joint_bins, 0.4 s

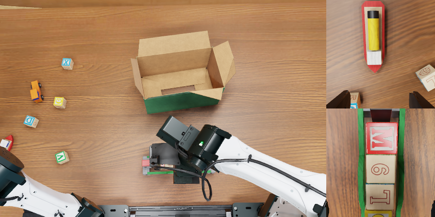R joints 56 86 58 -52 -7 -35, 150 1 108, 0 21 -98, 100 1 0, 85. L joints 50 116 98 -73 -9 -111, 233 559 125, -11 9 -99, 35 94 5, 48. Camera 37 37 882, 33 1 -94, -2 -100 -1

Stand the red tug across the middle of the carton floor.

128 128 128 128 128 128 222 129 129 115 135 130 129 128
